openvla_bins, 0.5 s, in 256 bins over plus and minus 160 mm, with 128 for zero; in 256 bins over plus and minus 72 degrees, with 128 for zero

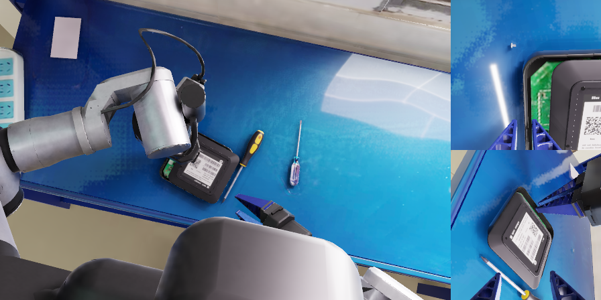R 26 100 1056, -71 -44 54, -4 -75 -66, 40. L -105 -1 1131, 0 16 99, 88 48 -7, 14. Camera 1139, 0 -16 -99

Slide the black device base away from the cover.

106 128 143 154 142 108 80 128 128 129 128 129 129 0
